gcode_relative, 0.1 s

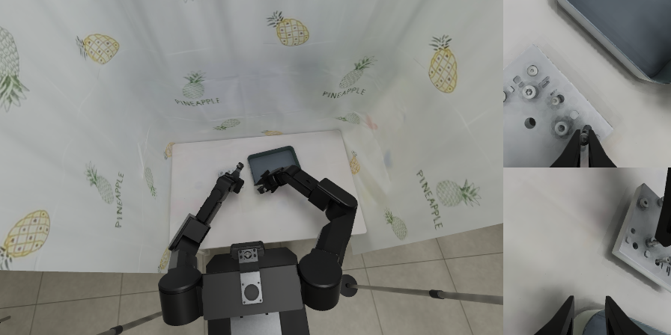R 448 -70 69, 0 70 -71, 77 46 45, 23. L 480 28 83, 36 -29 -88, -61 -79 1, 6. Camera 30 -17 1292, 40 -2 -92, -10 -100 -2

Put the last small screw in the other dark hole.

T1 G91 G1 X0.0 Y0.0 Z0.0 A0.0 B0.0 C0.0 S23.7
T2 G91 G1 X-1.6 Y-0.3 Z-1.5 A0.0 B0.0 C0.0 S0.0
